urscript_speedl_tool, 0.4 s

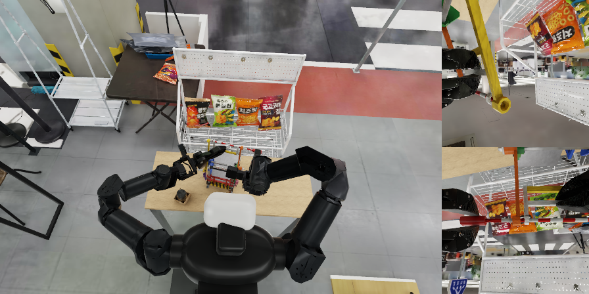R 202 1045 606, 15 41 90, 11 -91 40, 18. L 44 1085 651, 86 0 51, 0 -100 0, 10. Camera 1408, 2 85 52, 100 -3 0

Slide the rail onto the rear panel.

speedl(in_tool([0.026, 0.000, 0.002, 0.00, 0.00, 0.00]), a=5) # right
rq_move(255) # right
speedl(in_tool([-0.002, 0.000, 0.000, 0.00, 0.00, 0.00]), a=5) # left
rq_move(255) # left
